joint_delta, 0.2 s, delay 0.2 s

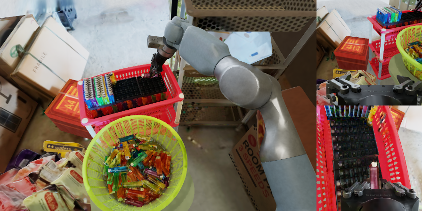R joints -132 -84 62 29 80 -13 -60, 767 -96 678, 27 29 -92, 95 -21 21, 20. L joints 132 -51 -112 -123 -54 33 48, 298 456 720, 76 -29 -59, -37 -93 -2, 104. Camera 132 71 1378, 53 -17 -83, -31 -95 0

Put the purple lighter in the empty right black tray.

R483500499489495525499487
